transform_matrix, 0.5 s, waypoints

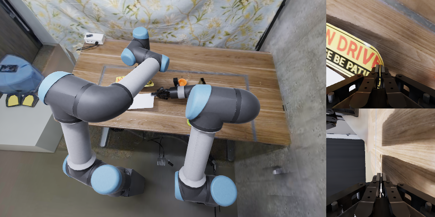R 513 106 79, -3 96 -27, 1 -27 -96, 2. L 631 162 129, -9 -5 -99, 46 -89 0, 2. Camera -19 16 1014, 43 2 -90, 9 -100 1
right matrix: 0.999 0.010 -0.031 0.513 0.032 -0.272 0.962 0.106 0.002 -0.962 -0.272 0.079; gripper: 0.002
left matrix: 0.885 0.456 -0.093 0.631 0.453 -0.890 -0.050 0.162 -0.106 0.002 -0.994 0.129; gripper: 0.002

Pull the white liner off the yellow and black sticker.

right matrix: 0.999 0.011 -0.030 0.513 0.032 -0.272 0.962 0.106 0.003 -0.962 -0.272 0.079; gripper: 0.000
left matrix: 0.886 0.453 -0.100 0.679 0.464 -0.865 0.189 0.167 -0.001 -0.214 -0.977 0.055; gripper: 0.000
